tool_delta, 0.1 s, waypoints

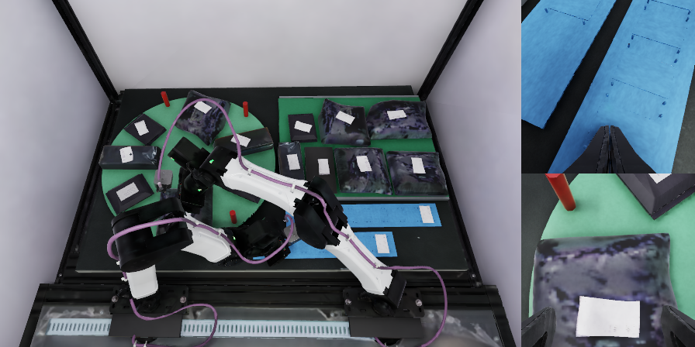R -233 846 419, -56 83 1, -1 -2 100, 69. L 67 949 326, 67 68 29, 39 1 -92, 0. Camera 965, -2 86 51, 100 2 0

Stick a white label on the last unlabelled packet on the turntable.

R461506422502497501497 L489501501500495500500
